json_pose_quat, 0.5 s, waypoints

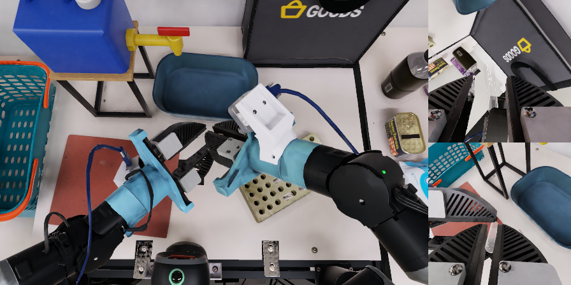R 261 -28 379, 41 67 -62, 72 -65 -23, 9. L 262 -5 350, 71 -66 -24, 62 42 67, 31. Camera 112 -23 849, 28 0 -96, 0 -100 0
{"right": {"position": [0.261, -0.028, 0.379], "rotation": [0.268, -0.842, -0.319, -0.343], "gripper": 0.009}, "left": {"position": [0.262, -0.005, 0.350], "rotation": [0.617, 0.538, 0.574, 0.001], "gripper": 0.031}}

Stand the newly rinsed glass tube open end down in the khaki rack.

{"right": {"position": [0.256, -0.051, 0.377], "rotation": [0.258, -0.868, -0.289, -0.309], "gripper": 0.000}, "left": {"position": [0.253, 0.034, 0.352], "rotation": [0.603, 0.571, 0.555, 0.044], "gripper": 0.032}}
